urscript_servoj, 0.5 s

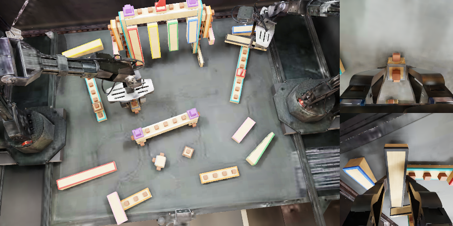R joints -71 -3 47 20 37 -67, 269 -332 47, 11 25 -96, -93 36 -1, 31. L joints 16 16 26 -2 50 -84, 75 126 24, -2 1 -100, 17 -99 -1, 31. Camera -273 25 910, 32 -2 -95, -11 -99 -1
servoj([-1.2461, -0.0524, 0.8156, 0.3545, 0.6434, -1.1691]) # right
rq_move(131) # right
servoj([0.2797, 0.2723, 0.4544, -0.0362, 0.8741, -1.4599]) # left
rq_move(132) # left

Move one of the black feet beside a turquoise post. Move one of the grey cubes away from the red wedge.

servoj([-1.2461, -0.0506, 0.8289, 0.3546, 0.6398, -1.1701]) # right
rq_move(255) # right
servoj([0.2863, 0.2794, 0.4470, -0.0355, 0.8682, -1.4552]) # left
rq_move(255) # left
